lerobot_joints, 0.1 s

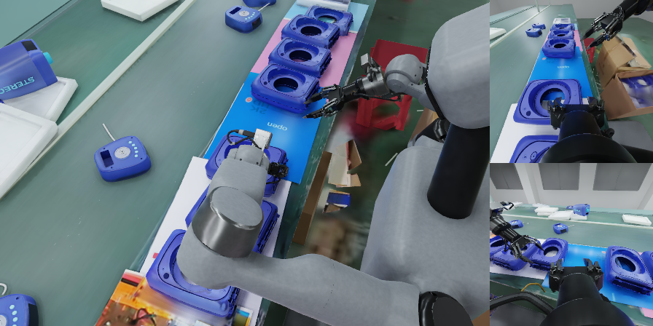R joints -132 50 108 130 61 -39 -31, 338 -426 191, 80 21 -56, 25 -97 1, 65. L joints 127 82 -86 -98 -102 15 12, 387 -239 102, -1 -67 -74, -100 1 1, 84. Camera 193 468 985, 23 -60 -77, -93 -37 0
{"right_j1.pos": -132.0, "right_j2.pos": 49.6, "right_j3.pos": 107.8, "right_j4.pos": 129.9, "right_j5.pos": 61.1, "right_j6.pos": -39.2, "right_j7.pos": -30.8, "right_grip.pos": 74, "left_j1.pos": 126.8, "left_j2.pos": 82.5, "left_j3.pos": -85.8, "left_j4.pos": -98.4, "left_j5.pos": -102.0, "left_j6.pos": 14.7, "left_j7.pos": 11.8, "left_grip.pos": 96}

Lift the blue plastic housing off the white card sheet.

{"right_j1.pos": -132.0, "right_j2.pos": 46.0, "right_j3.pos": 106.0, "right_j4.pos": 133.8, "right_j5.pos": 68.6, "right_j6.pos": -41.2, "right_j7.pos": -17.8, "right_grip.pos": 72, "left_j1.pos": 129.4, "left_j2.pos": 84.3, "left_j3.pos": -86.1, "left_j4.pos": -96.7, "left_j5.pos": -101.5, "left_j6.pos": 14.3, "left_j7.pos": 10.6, "left_grip.pos": 95}
